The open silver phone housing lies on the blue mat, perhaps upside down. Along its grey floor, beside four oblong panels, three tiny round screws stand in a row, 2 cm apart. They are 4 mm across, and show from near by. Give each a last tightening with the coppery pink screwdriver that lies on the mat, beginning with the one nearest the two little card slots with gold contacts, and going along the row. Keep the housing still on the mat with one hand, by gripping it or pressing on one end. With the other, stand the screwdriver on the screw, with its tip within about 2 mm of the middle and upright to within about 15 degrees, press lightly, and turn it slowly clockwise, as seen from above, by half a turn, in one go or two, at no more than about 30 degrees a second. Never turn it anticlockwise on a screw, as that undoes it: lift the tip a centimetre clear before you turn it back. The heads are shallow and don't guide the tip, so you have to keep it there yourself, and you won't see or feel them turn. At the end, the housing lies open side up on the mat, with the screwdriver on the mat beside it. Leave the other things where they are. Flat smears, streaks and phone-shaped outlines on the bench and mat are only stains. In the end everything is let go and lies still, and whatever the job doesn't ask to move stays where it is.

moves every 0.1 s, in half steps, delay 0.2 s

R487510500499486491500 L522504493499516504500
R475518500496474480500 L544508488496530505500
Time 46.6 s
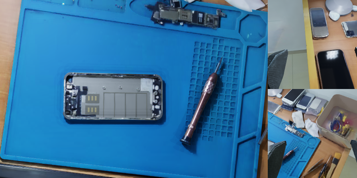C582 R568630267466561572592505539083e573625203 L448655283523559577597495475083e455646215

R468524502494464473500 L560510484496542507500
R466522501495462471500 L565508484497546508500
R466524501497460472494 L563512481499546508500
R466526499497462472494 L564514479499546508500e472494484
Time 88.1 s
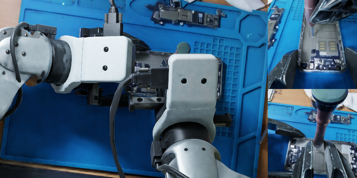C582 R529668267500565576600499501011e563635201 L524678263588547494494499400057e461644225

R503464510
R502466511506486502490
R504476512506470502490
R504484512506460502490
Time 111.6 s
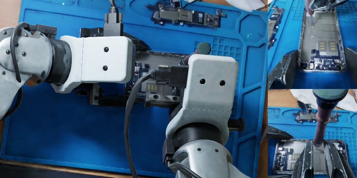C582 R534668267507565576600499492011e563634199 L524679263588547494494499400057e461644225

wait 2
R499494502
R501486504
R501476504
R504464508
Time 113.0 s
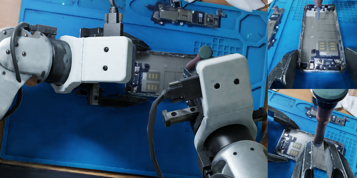C582 R535666264481568571597499526011e573623200 L524679263588547494494499400057e461644225

R507486517508458503490
R509486518508458501490
R509484518508456501490
R510484520510456501490
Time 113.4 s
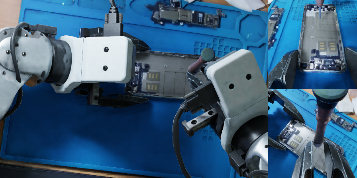C582 R535666264462568562586502551011e578616202 L524679263588547494494499400057e461644225

R511486518510456501490
R509488516509456499490
R509486516509456499490
R512488515507456498490
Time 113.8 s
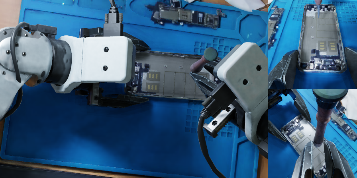C582 R536666264443566548567503575011e579613206 L524679263588547494494499400057e461644225

R513488513507456498490
R513490513507454498490
R513490513508454501490e489518532
R513490513506456500490
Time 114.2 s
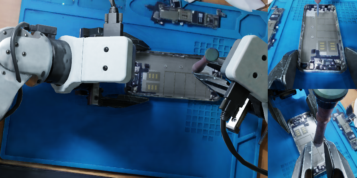C582 R536666264431566531543503590011e579614211 L524679263588547494494499400057e461644225

R514490513507456498490
R516488514507456498490
R515490511506456500490
R516490510506456500490
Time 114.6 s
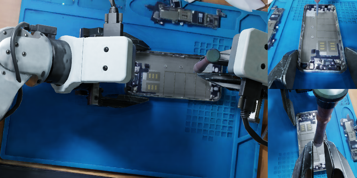C582 R537666264425565510516503599011e576617218 L524679263588547494494499400057e461644225

R513490511506472500490
R513490511507490498490
R508488513507500498490
R505486516508500501490
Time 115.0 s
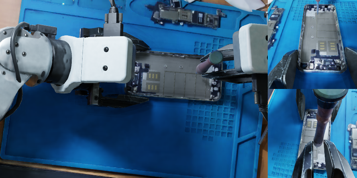C582 R538666264424565495497504600011e573620223 L524679263588547494494499400057e461644225

R507486517508502501490
R506486519508502501490
R503486516508502501490
R502488513
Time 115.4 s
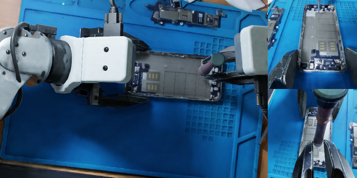C582 R538666264424565495496504600011e573620223 L524679263588547494494499400057e461644225

R502492507
R499496504
R499496502
hold
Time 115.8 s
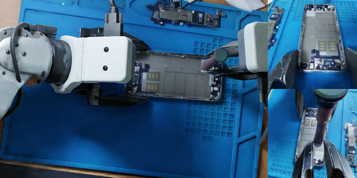C582 R539665265424565497497501600011e573619224 L524679263588547494494499400057e461644225

hold
hold
hold
R500508500
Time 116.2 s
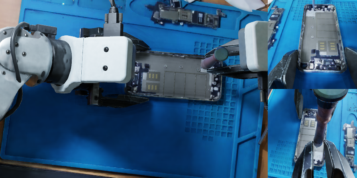C582 R539665265424565497497501600011e573619224 L524679263588547494494499400057e461644225

R500514500
R500518500
R499520497
R499520496
R499516496
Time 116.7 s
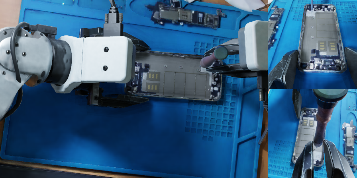C582 R539666266424564498497500600011e573620224 L524679263588547494494499400057e461644225

R503514492
R503514491e501496504
R501512490e500494506
R499508491
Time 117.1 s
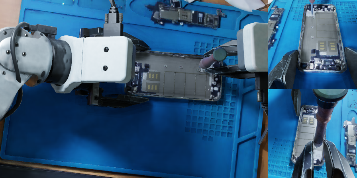C582 R539668266424565498497500600011e572621224 L524679263588547494494499400057e461644225

R499506496
R499504496
R499504496
R499504496
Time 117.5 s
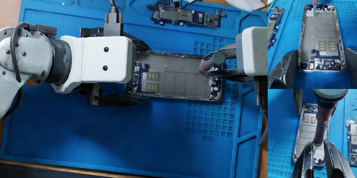C582 R539668265424565498497500600011e573620225 L524679263588547494494499400057e461644225

R501504498
R501504498
R501504498
R501504498
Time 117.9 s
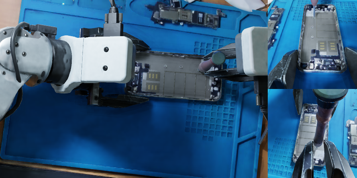C582 R539668265424565498497500600011e572620225 L524679263588547494494499400057e461644225

R501504498
R501504498
hold
R501502498
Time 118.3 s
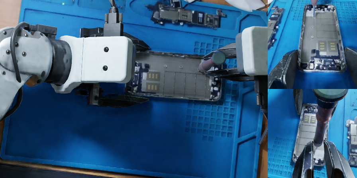C582 R539668265424565498497500600011e573620225 L524679263588547494494499400057e461644225

R501502498498510499490
R501502498498518499490
R500502500498526499490
R502502501498528499490
R502502501498528499490
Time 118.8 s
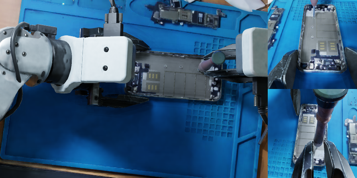C582 R539669265424565502503499600011e574619223 L524679263588547494494499400057e461644225

R502502501498528499490
R504502501498530499490
R504502501498530499490
R504502499498530499490
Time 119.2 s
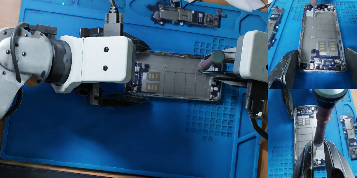C582 R539669265425564515519499598011e576617218 L524679263588547494494499400057e461644225

R504502499498530499490
R504502499498530499490
R504502499498528499490
R504502499498528499490
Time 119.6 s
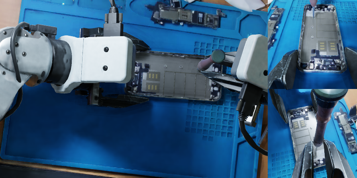C582 R538669265429564529538499593011e578615213 L524679263588547494494499400057e461644225

R504502499497530497490
R504502499497530497490
R505502497496530499490
R507502498498528499490
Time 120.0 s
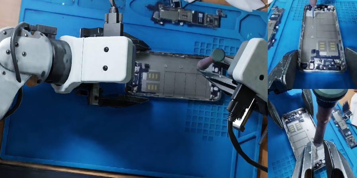C582 R538668266434564539551499586011e579614210 L524679263588547494494499400057e461644225

R507502498498528499490
R505502497499528497490
R505502497497528497490
R505502497497528497490e496510475
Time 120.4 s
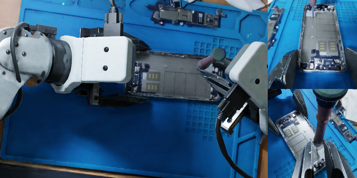C582 R539668266441563550565500576011e579614206 L524679263588547494494499400057e461644225

R505502497498528499490e494512475
R505500497498530499490
R503502497499528497490
R503502497497528497490
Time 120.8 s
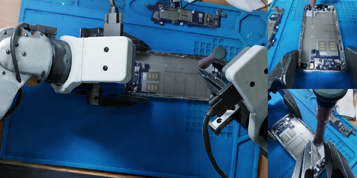C582 R539668266452564560578500562011e578615203 L524679263588547494494499400057e461644225

R503502497496528499490
R502502494496528499490
R502502494498528499490
R503502492498528499490
